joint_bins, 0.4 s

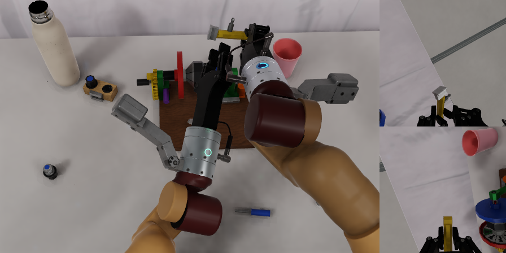R joints 50 13 -44 -87 122 -51 -49, 661 -91 241, 91 -1 -42, -41 25 -88, 13. L joints -32 9 48 -79 -83 -31 6, 623 -36 250, 93 -26 26, -35 -41 84, 26. Camera 172 42 774, 51 -3 -86, -6 -100 0

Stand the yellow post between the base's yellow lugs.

128 128 128 128 128 128 128 0 121 124 128 138 125 129 125 99
